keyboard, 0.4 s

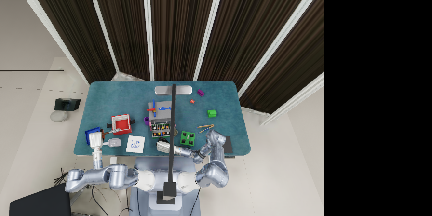R 2 1276 416, -5 82 57, -100 0 -9, 19, tips -20 99 103, -39 117 131, -34 78 77, -48 82 64, -65 81 58. L -419 1177 429, 13 75 64, -12 -63 77, 12, tips -6 103 109, 12 111 143, 13 81 72, 32 79 72, 49 80 66. Camera 1347, 0 88 48, 100 0 0

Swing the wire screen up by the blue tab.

R> d1 r9 s4 z14 thumb -2 -2 5 index 0 3 1 L> x12
